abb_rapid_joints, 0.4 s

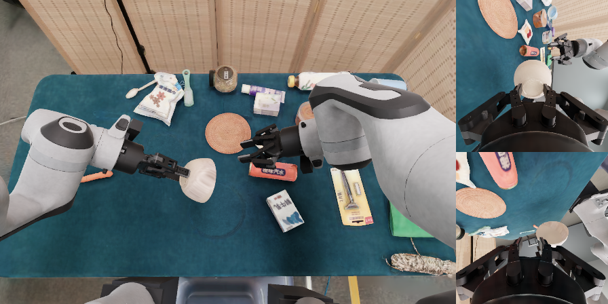R joints 3 4 1 -142 71 115 12, 426 -41 197, -6 86 -50, -95 10 29, 40. L joints 3 -7 8 -153 -58 109 9, 347 127 202, -10 -84 -53, -4 -53 85, 48. Camera 161 -11 861, 36 2 -93, 7 -100 0
T_ROB_R: MoveAbsJ [2.6,3.9,1.2,-142.3,71.4,114.6,11.9], vmax, fine, tool0;
T_ROB_R: g_MoveTo 39.8;
T_ROB_L: MoveAbsJ [2.5,-7.3,7.7,-153.5,-57.6,108.6,9.1], vmax, fine, tool0;
T_ROB_L: g_MoveTo 48.5;

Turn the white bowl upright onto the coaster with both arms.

T_ROB_R: MoveAbsJ [-0.8,24.5,3.1,-124.1,78.7,89.7,-10.8], vmax, fine, tool0;
T_ROB_L: MoveAbsJ [8.8,14.8,11.6,-138.4,-67.0,81.7,25.5], vmax, fine, tool0;
T_ROB_L: g_MoveTo 8.3;
